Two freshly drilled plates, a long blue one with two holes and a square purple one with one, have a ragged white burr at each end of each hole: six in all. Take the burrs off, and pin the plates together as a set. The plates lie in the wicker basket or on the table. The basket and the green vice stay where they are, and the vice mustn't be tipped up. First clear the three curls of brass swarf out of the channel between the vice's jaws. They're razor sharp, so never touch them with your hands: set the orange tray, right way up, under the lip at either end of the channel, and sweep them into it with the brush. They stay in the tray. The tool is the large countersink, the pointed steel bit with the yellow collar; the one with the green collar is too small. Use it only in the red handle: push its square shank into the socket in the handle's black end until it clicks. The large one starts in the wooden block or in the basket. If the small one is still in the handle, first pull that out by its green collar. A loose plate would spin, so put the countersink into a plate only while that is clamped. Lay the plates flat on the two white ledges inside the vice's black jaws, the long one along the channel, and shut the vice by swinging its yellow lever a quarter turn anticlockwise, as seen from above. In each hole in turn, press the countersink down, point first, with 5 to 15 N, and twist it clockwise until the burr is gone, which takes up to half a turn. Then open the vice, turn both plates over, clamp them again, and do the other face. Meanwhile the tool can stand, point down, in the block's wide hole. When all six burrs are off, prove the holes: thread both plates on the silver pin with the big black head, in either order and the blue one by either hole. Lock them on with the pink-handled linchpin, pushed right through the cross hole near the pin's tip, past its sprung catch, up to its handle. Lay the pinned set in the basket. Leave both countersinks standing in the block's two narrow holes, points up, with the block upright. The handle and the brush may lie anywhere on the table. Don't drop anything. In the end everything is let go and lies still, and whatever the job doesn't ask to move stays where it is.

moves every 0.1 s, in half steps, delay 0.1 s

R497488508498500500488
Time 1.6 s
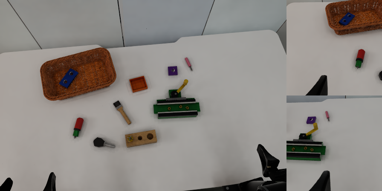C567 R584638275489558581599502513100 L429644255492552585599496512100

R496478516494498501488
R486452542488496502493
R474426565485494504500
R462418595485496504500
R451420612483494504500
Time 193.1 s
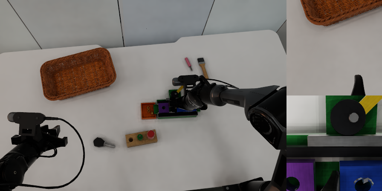C567 R539704323499599513600500507084 L430663290503579561600499496028

R503506494474502498490
R503506494480502499490
R503504494484502498490
R503504494490502499490
R503504494492502499490
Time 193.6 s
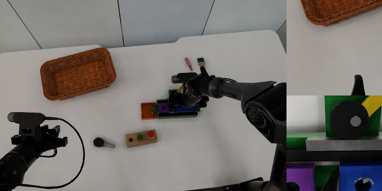C567 R539705323500600501600500507084 L430663290503579561600499496028

R503502494
R503502494
R503502494
R503502494
R503502496
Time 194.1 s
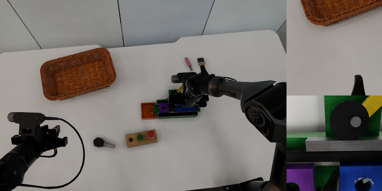C567 R539705323500600499600500506084 L430663290503579561600499496028

R503502496
R503502496
R503502496
R503502496
R503502496
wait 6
R500502498500500500516
R500502498500500500516
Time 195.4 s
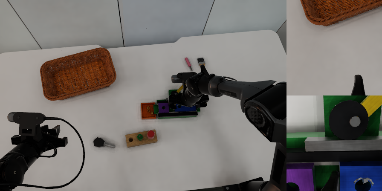C567 R539705323500600499600500506084 L430663290503579561600499496028

R500502498500500500514
R497496504
R495492509
R495494509
R495494507
R495486509
R495480509
R493456509
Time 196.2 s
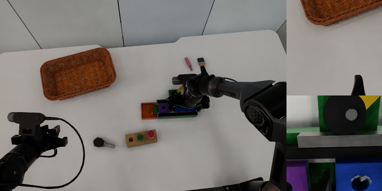C567 R540706321501600497600500506098 L430663291503579561600499496028

R493434509504500503500
R481426505505498507500
R469430502506498511500
R421450488514492528500
R376468476520486541500
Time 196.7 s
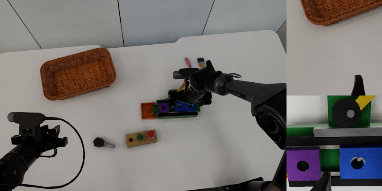C567 R538695322497600499600503506098 L430663291503579561600499496028

R343476465535486554460
R332478461544492559460
R361480470556502549471
R394482480562512535490
R445486492558518519500
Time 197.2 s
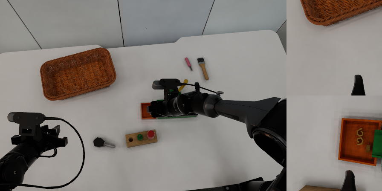C567 R508693313464590525593533516057 L430663291503579561600499496028

R488490500548518501500
R526502502551526485500
R569510498554530465500
R600514492558532450500
R590510493543522454500
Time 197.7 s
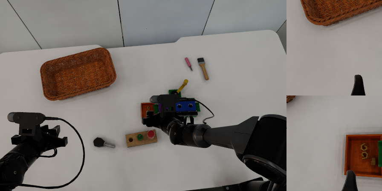C567 R513693312479577560598517512056 L430663291503579561600499496028

R571504496530516464500
R536498499515508480500
R518498503510504489500
R508500501505500495500
R504500501
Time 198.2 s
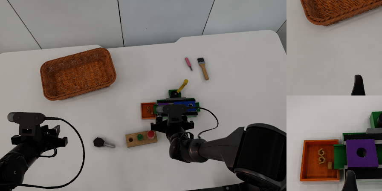C567 R521693311495572569600502506056 L430663291503579561600499496028

hold
hold
hold
hold
hold
hold
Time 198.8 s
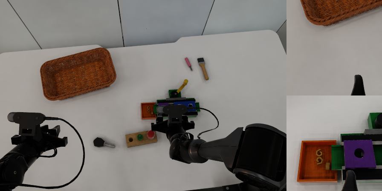C567 R522693311495571570600501506056 L430663291503579561600499496028

R495504505
R492508513
R484520528
R476526543502502500500
R474528551
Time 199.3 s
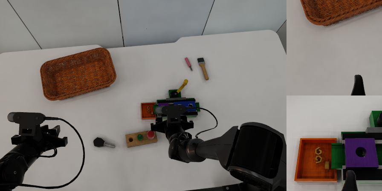C567 R521696313496571570600499507056 L430663291503579561600499496028

R481530550
R485526544
R488524541
R489516531501502506500
R491508521499502506500
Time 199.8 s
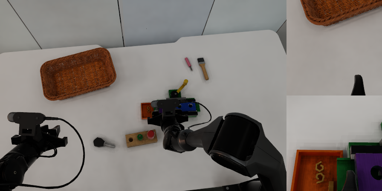C567 R519703321497571571600497507056 L430663291503579561600499496028

R492502513499502506500
R492498511499502506500
R493498509499502506500
R493498509499502506500
R493498507499504506500
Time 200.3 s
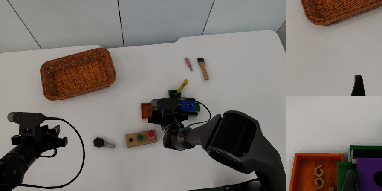C567 R519704322497570571600497507056 L430663291503579561600499496028

R493498505
R496500501497502504460
R498502500498502502460
R500502500498502502460
R500500500500500500461
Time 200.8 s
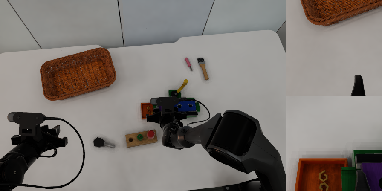C567 R518703323496570571600499507039 L430663291503579561600499496028

R502500498500500500461
R502500498500500500461
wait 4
R500496498 L500492512510498501527
R500490500 L500482524518494501527
R498470500 L513450550543492496515
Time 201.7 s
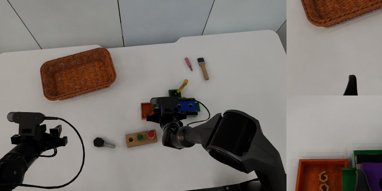C567 R518703323496570571600500506040 L429662292502577564600499498054

R498450500 L528420571564492493500
R478430499494500513490 L556388571580500481500
R460424498488502529490 L580364562587506468500
R420420496472504554490 L604354533585520456500
R387414500463504575490 L624352508582534449500
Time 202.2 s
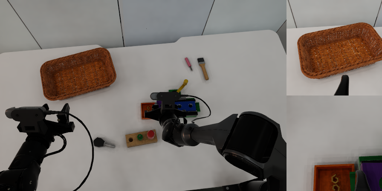C567 R514694322490574567599510504040 L438646304506543590599490498055

R367394499455502588490 L635356473571546446500
R365378494452500592490 L633362449563552442500
R376358488453494586490 L622378429551556443500
R387344484456490582490 L611394415544558448500
R404334476459486575490 L579424429530546462500
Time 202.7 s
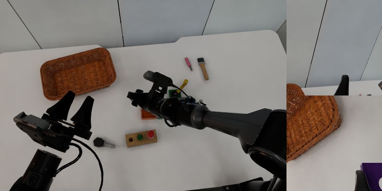C567 R488672321444572541574566487040 L465618298543487589581462455055

R418326470461482571490 L550450447520532477500
R437318462466474564490 L525474469510516489500
R452314457469472560490 L515488482505508495500
R471310451472468556490 L508494489
R484310445474466553490 L503496492
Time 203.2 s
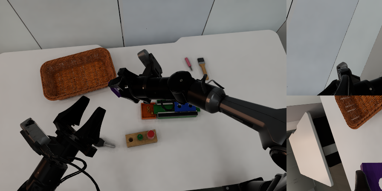C567 R476643316416551518546585474040 L471612292553476582570458442055

R498322441477466545490 L503496494
R507332438480466542490 L503498494
R511374451487474531490 L503498494
R509410465493480521490 L501498496
R505446480498490512490
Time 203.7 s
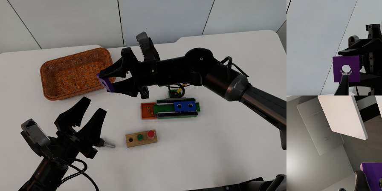C567 R475615307404528494528590467040 L471612291553475581569458442055

R503464490501494508490
R503472492503498507490
R503472494505498507490
R501472494505498507490
R501474496505498507490
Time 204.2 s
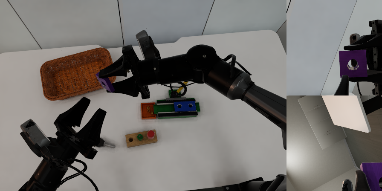C567 R475612306404526491528590465040 L471612291553475581569458441055

R501476496505498505490
R501482496503498505490
R500490498
hold
hold
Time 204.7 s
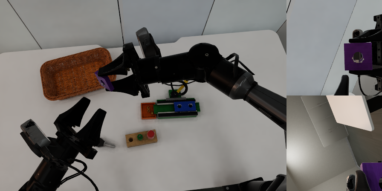C567 R476609305403524490525591467040 L471612291553475581569458441055

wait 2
L501496508
L502494516
L505490535498502500500
L509484552498504498500
L516484555
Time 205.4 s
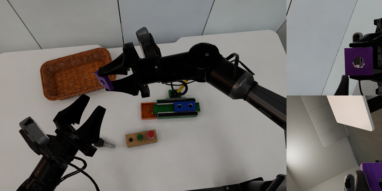C567 R476609305403523490525591467040 L471610293553474581569459441055

L523484552
L524488546
L524486540
L518492531
L511496522
